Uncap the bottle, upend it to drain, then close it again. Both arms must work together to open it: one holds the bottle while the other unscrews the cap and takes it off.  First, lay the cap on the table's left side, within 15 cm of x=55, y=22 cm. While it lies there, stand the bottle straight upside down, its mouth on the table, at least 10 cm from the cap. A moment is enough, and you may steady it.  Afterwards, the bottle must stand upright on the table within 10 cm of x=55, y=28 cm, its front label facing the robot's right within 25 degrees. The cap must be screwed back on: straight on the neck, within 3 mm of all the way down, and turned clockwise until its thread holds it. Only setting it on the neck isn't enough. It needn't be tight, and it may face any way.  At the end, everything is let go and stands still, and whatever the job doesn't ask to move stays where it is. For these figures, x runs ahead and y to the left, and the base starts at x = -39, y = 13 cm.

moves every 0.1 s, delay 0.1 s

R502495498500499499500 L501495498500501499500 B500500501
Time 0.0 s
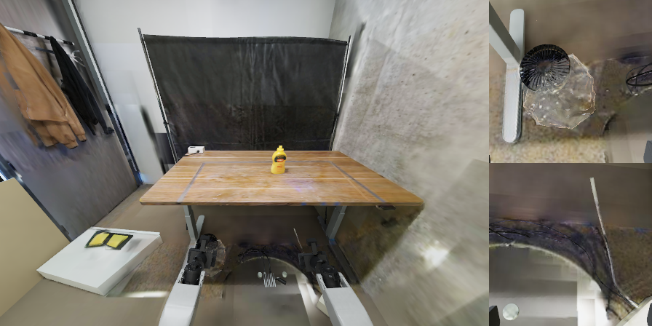C526 R589692361505563578599489502089e582659211 L451689363495562579599514495089e454659212 E500527

R501491496501497498500 L505491495500503498500
R507478492502493495500 L509478491502507495500
R512471486502491493500 L510468487502509492500
R518461481502489490500 L509461481502511491500
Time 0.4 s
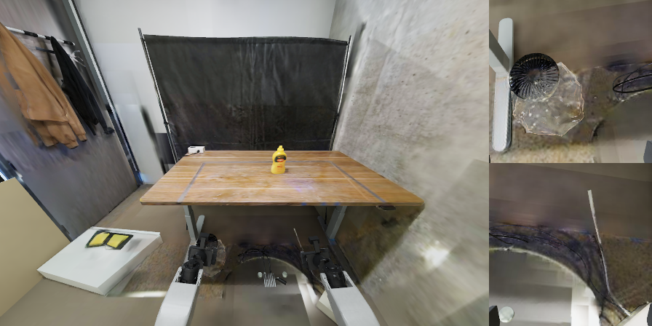C526 R591685360503560580599485507089e588658209 L454682363504559580599508490089e452658211 E500527

R520455480503487489500 L511456480503512490500
R521451479504486488500 L514452480503513490500
R522451478504486487500 L514453480503513490500
R522450478503485487500e565472482 L520455482501514493500
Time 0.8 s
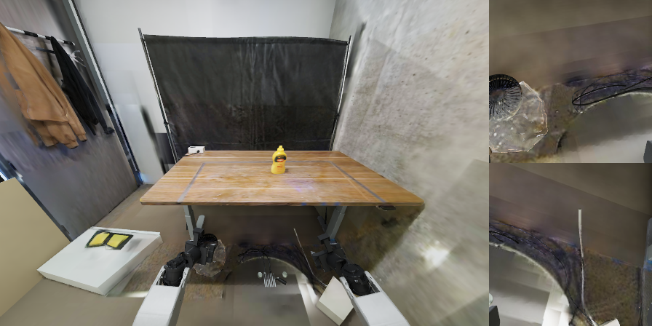C526 R598667353498556583593471522089e607653202 L459662357526553581596493473089e443657207 E500527

R522449478502484487500e566467484 L524459485500514496500e468492505
R520446479501483488500e568461489 L533462489498515501500e464490517
R520443479499482488500e570454493 L538463492496517505500
R518440480496481489500e573447500 L540460496496517507500
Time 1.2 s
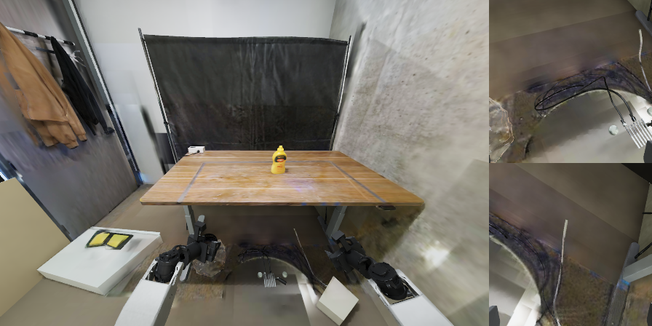C526 R605650346491555583583458537089e628642197 L469647351544553573588487455089e431653210 E500527

R518436481494479490500e575439506 L541460496496517509500e387434565
R518432481493477489500e575430510 L549458493493520512500e379412584
R519427481492476489500e575422513 L559453489491524514500e380391604
R518423480490474488500e571417515 L564445488490527516500e387371622
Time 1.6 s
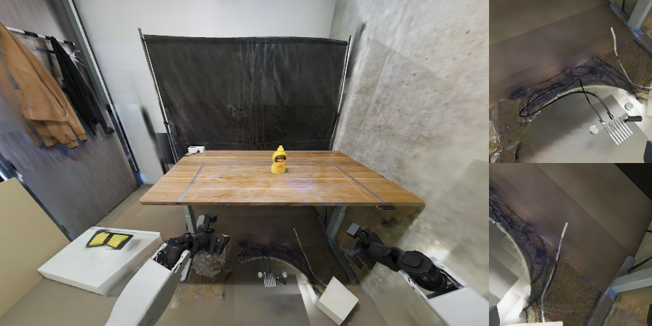C526 R611633342482560578571453552089e647628198 L481638351552554566582489444089e414645222 E500527

R518419478489473488500e566413517 L566440486489529518500e396351636
R513436483492479490500e550430514 L552452485489525518500e407357620
R514434482491478489500e545430515 L557449482486527520500e418342631
R514434482491477489500e538433517 L560444481485530523500e428320642
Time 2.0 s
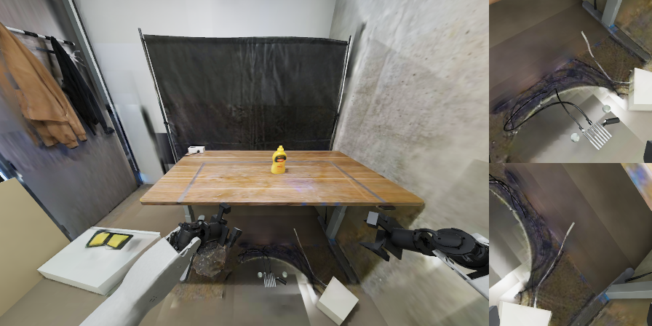C526 R617614337472567569555453569089e662609201 L494628352560555558574491433089e403635238 E500527

R510455488493484492500e525454513 L548451481486526523500e433324629
R509459493493487493500e520457517 L554444481484529525500e446307639
R506462494492487494500 L560438480483532528500e459283648
R505476499496492496500 L549444482484528528500e461287635
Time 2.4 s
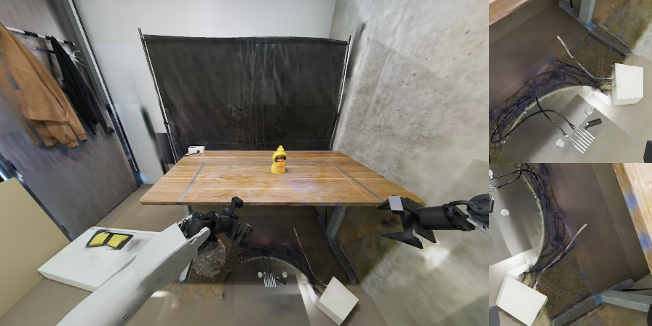C526 R619596332466575557536454582089e671593206 L505621350565557551566492425089e398627250 E500527

R499481508497496496500 L550438485484530528500e472277636
R501503500499500500500 L527457485485521527500e463289612
R499497502498499499500 L529450489485524528500e474286612
R496494504497499499500 L520455491486521527500e475290601
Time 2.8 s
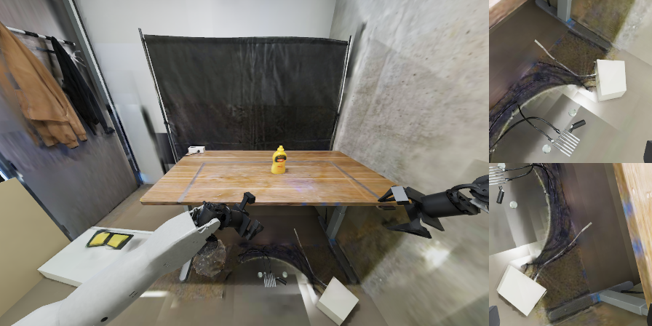C526 R620589333466579551527456586089e675582211 L516615348569559541556492418089e397616263 E500527

R492487509495497497500 L524447495487523527500e486288602
R494481510496498496500 L517451497488521526500e487292592
R489483517495499495500 L512450505489520522500e488296582
R481487522494500495500 L507448512491520518500e489303573
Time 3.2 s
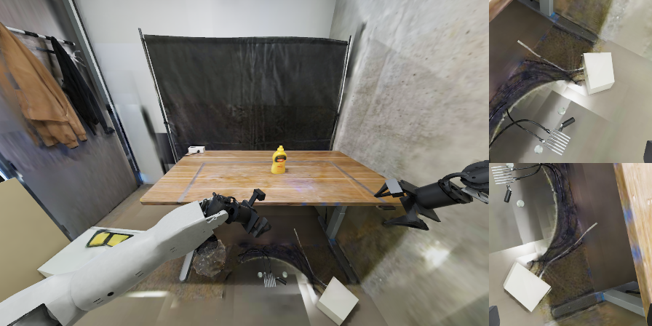C526 R617584336467583545523460589089e677571217 L523611346570563534548493413089e396606273 E500527

R477486527492501494500e500399539 L503447519493520515500e490311565
R473483532491501493500e491387547 L496447529496519509500e488325553
R468483536490502492500e481381556 L490447538498518504500e486340543
R463483541488502491500e471379565 L484447547500517498500e485356534
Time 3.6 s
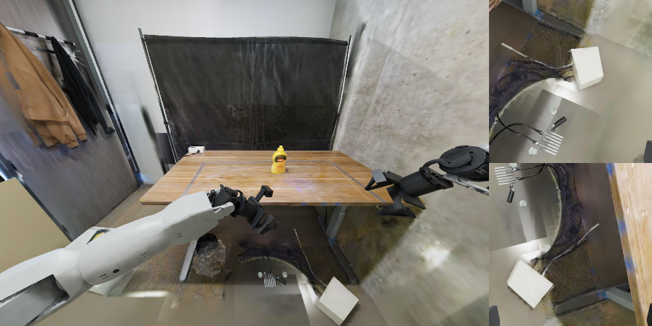C526 R612581341469586541522464591089e678552224 L528607345572565526540492409089e396594281 E500527

R468486536490502492500e472399557 L480450546500514498500e485370527
R472489530492501494500e474418548 L478454544501512498500e486384521
R467489534491501493500e467418555 L475454548503511494500e487402514
R463487537490501492500e459420561 L474455553504511489500e488421509
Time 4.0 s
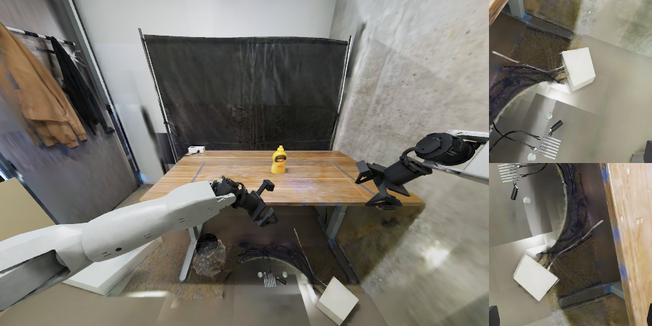C526 R607578347473589536521469593089e675533233 L530603348574564520533491406089e394580287 E500527

R460485541489502492500e452423565 L473456556506510485500e490440505
R467489533491501493500e459438554 L474463549506508488500e491454502
R464488536491501493500e453441556 L475469546507506487500e494473500
R462487538490501493500e447445558 L481476539507505487500e498491500
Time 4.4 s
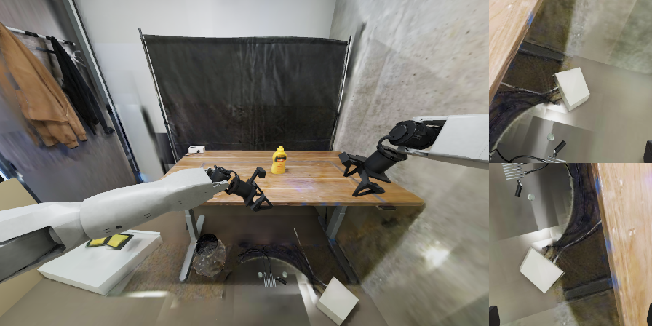C526 R600574355478593530521475594089e666517246 L526593359584553514522490403089e393568289 E500527

R460485539490501492500e443448559 L488488530504503488500
R469489531492501494500e453461546 L496505511500502494500
R467488532492501494500e450464546 L498510508500503494500
R467488532491501494500e446467546 L499504512501504491500
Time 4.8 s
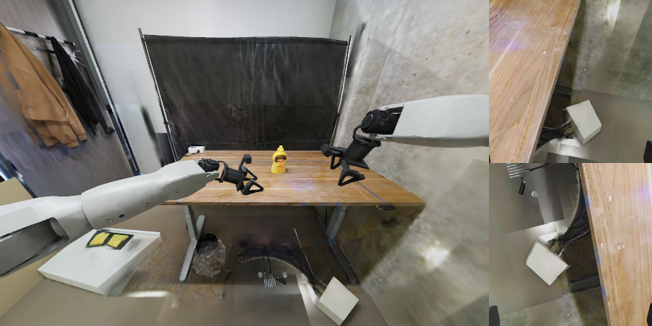C526 R591570364484596522521481596089e654504259 L521585371591539513517495402089e392566289 E500527

R467487534491501493500e442470545 L496500520502504489500
R477490525494501495500e456478532 L497504513501502494500
R476490525494501495500e454480531 L499505511500502494500
R475489526494501495500 L500501513501504491500
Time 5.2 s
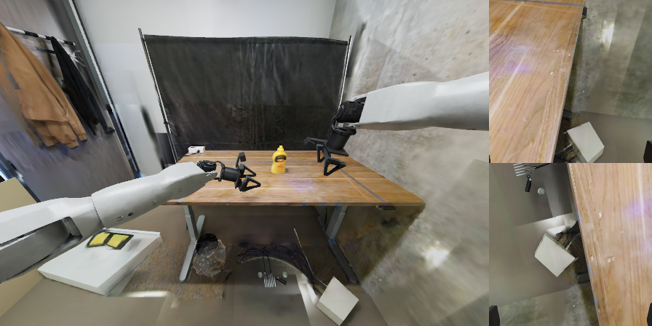C526 R582566373490598514521488597089e638495271 L519583377596527511512497401089e395569290 E500527

R477490525494501495500 L498500517502504490500
R485496517496501496500 L498506512501502494500
R488497514497501497500 L500506508500502495500e509514504
R490496512496501498500e471492512 L500504507500503495500
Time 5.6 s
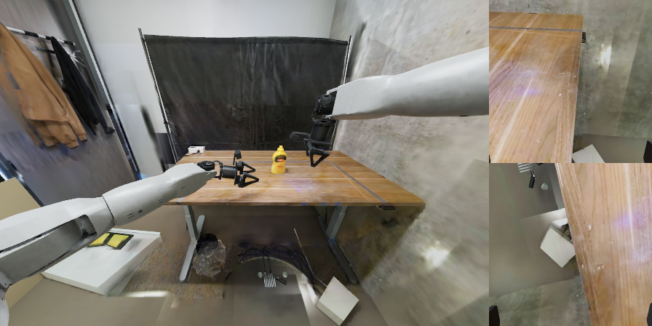C526 R573562381496600507521494597089e623491281 L518580383599515508508499400089e398572293 E500527

R492493514497501498500e471491511 L501506507500502495500
R490495511498500498500 L500509506499502497500
R490495508499500499500 L501508503499502497500
R495497507499500499500 L501505503
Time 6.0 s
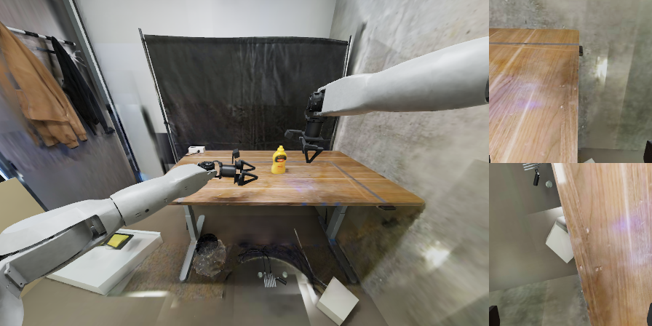C526 R570560385498600504522497597089e614489285 L518579386600508505505500400089e401575294 E500527

R497498506498500499500 L501504502500501498500
R496498506e482495505 L501505502500501498500
R496498506498501499500e481495504 L501506503500502498500
R496497505 L501507502499502498500
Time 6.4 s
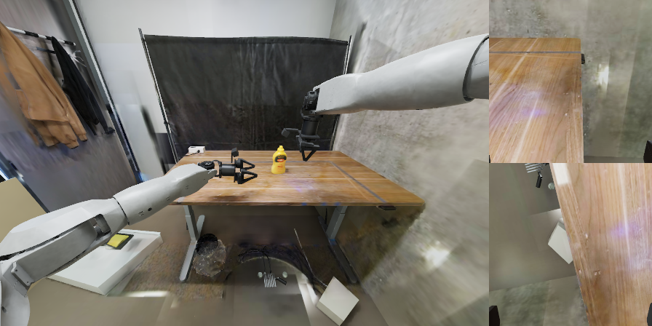C526 R568560387499600501523499597089e609489288 L517578388600504504504501400089e402576295 E500527

R497496504 L502507501
L502508498
R502499501 L502508497
R502499501 L502508497
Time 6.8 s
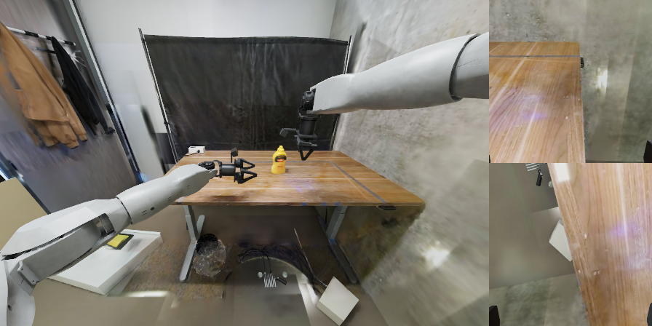C526 R567559388500600500523500597089e606488289 L517578389600502503503501400089e404577296 E500527

L501506498
L501503499
hold
hold
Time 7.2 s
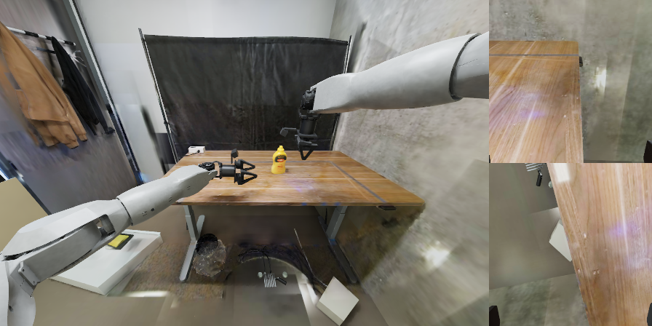C526 R567559388499600500523500597089e606488289 L518579388600502503503500400089e404577296 E500527

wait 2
B505501501
B510501500
B515501500
B518502500
B519502500
B519503500
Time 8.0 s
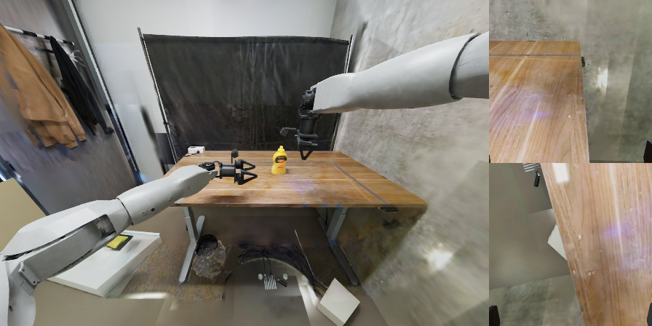C527 R564558392499600500523500597089e602487292 L514577392600502503503500400089e400576300 E500527

B519503500
B520503500
B520503500
B520503500
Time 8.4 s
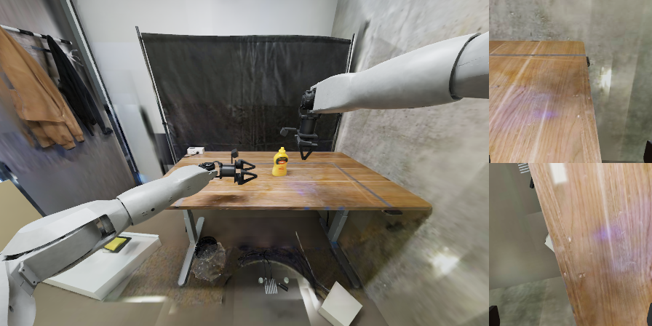C526 R565556395499600500523500597089e604485295 L515576394600502503503500400089e401574302 E500527

B520503500
B520503500
B519503500
B519503500
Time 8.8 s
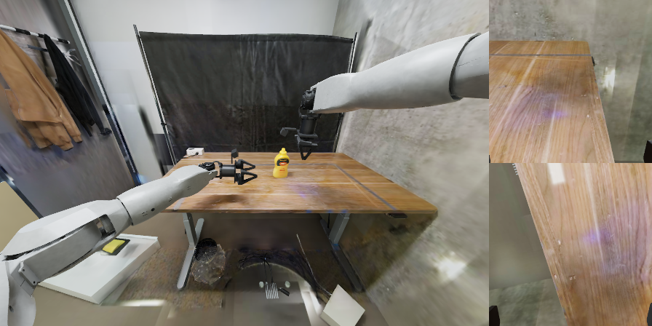C526 R562555387499600500523500597089e601484287 L513575387600502503503500400089e399573294 E500527

B519503500
B520503500
B520503500
B520503500
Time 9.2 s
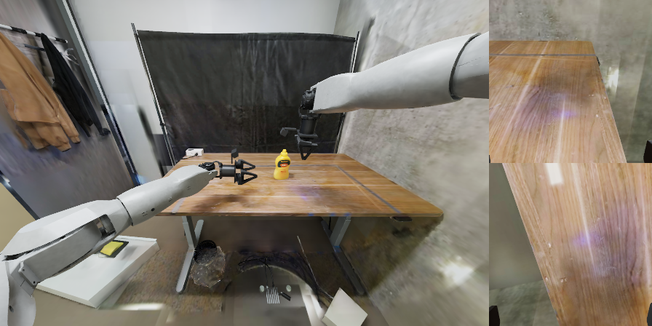C526 R564558390499600500524500597089e603487290 L515578390600502502502500400089e400576298 E500527

B520503500
B519503500
B519503500
B519503500
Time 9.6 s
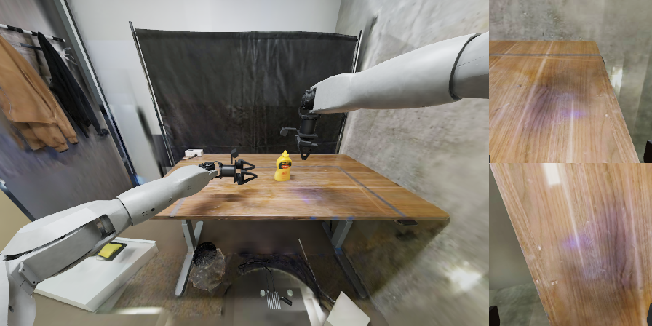C526 R564557392499600500523500597089e603486292 L514577392600502503503500400089e401575299 E500527

B520503500
B520504500
B520504500
B520504500
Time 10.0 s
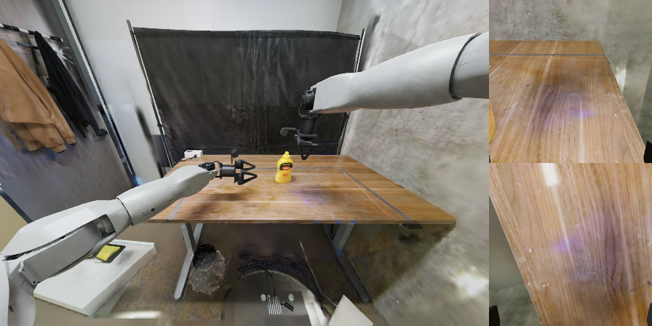C526 R564562393499600500524500597089e602492293 L514582393600502502502500400089e400581302 E500527

B520503500
B519503500
B519503500
B519503500
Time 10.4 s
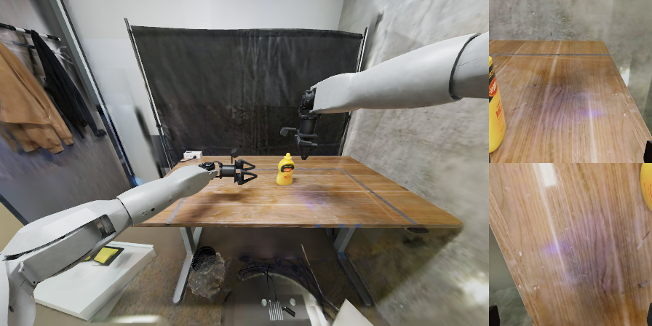C526 R565559391499600500524500597089e603488291 L515579391600502502502500400089e401577299 E500527

B520503500
B520503500
B520503500
B520503500
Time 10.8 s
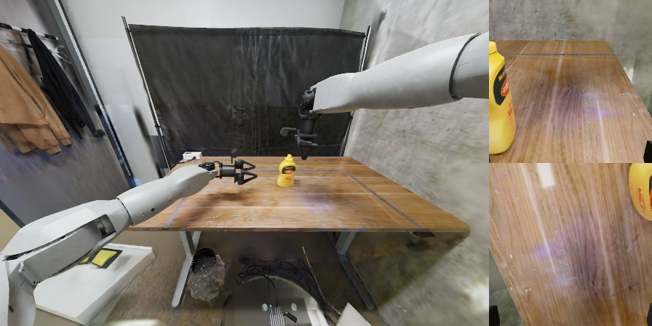C526 R564559391499600500524500597089e602488291 L514579391600502502502500400089e400577299 E500527

B520503500
B520503500
B519503500
B519503500
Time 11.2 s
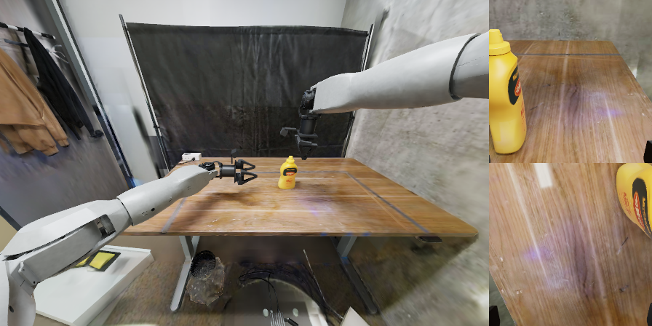C527 R563557391499600500524500597089e601486291 L513577392600502502502500400089e398575300 E500527

B519503500
B519503500
B520503500
B520503500
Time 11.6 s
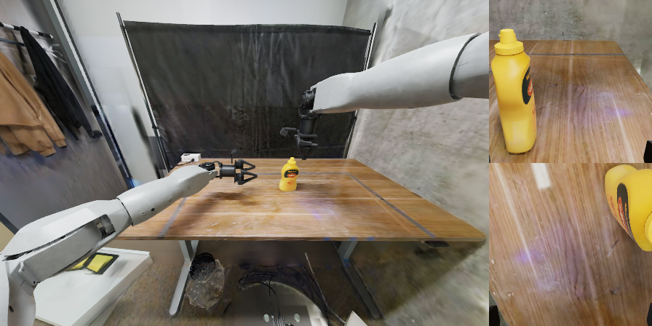C525 R568555391499600500523500597089e607485291 L518575391600502503503500400089e404574299 E500527

B520503500
B520503500
B520503500
B519503500
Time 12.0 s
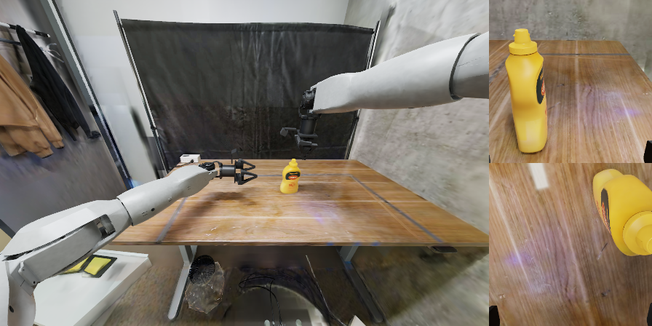C526 R563560389499600500523500597089e602489289 L513580389600502503503500400089e400578296 E500527

B519504500
B519504500
B520503500
B520503500
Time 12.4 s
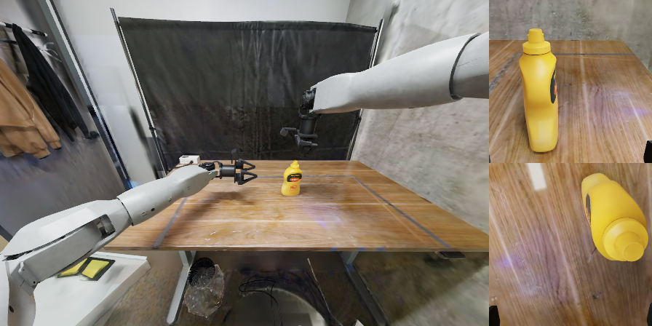C526 R562558390499600500523500597089e602487291 L513578390600502503503500400089e399576297 E500527

B520503500
B520503500
B520503500
B515503500
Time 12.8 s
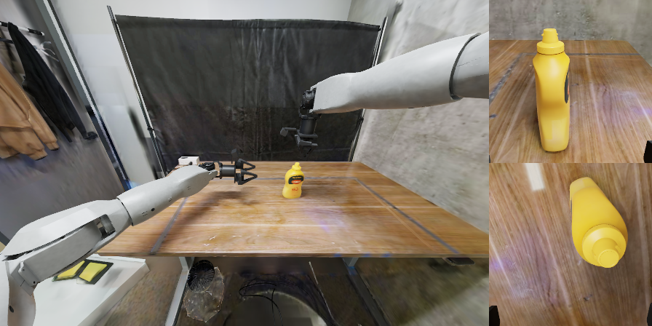C526 R562559389499600500524500597089e600489288 L512579389600502502502500400089e397578298 E500527

B510502500
B505502500
hold
hold
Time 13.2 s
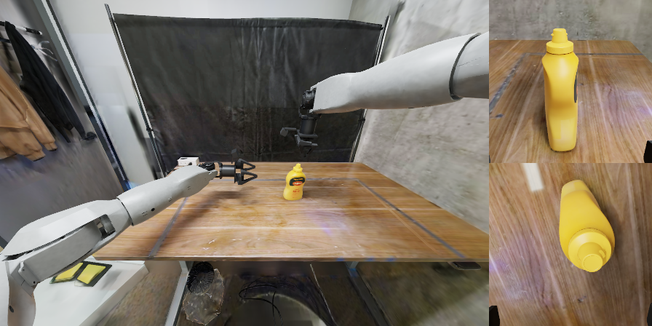C526 R563559391499600500523500597089e601488291 L513579391600502502502500400089e399577299 E500527

hold
L502503500
R500501500 L505505501
R500503501 L511509501
R500504502 L516513502500500501500
R499506503500500500494e492499502 L523519503500500502500
